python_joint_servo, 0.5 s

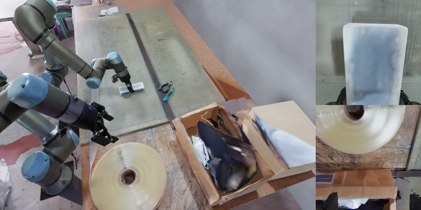R joints 45 -128 111 -96 -70 -41, 375 -324 431, 50 -1 -87, -1 100 -1, 88. L joints 67 -76 130 -157 -85 -22, 514 225 33, 24 0 -97, 0 100 0, 61. Camera 429 -675 998, 18 58 -80, 95 -30 0
right.servo_j([0.789, -2.234, 1.935, -1.677, -1.220, -0.708])
right.gripper.move(0.088)
left.servo_j([1.171, -1.327, 2.263, -2.748, -1.480, -0.378])
left.gripper.move(0.061)

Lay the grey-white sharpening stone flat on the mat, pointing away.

left.servo_j([1.171, -1.309, 2.267, -2.768, -1.480, -0.378])
left.gripper.move(0.020)
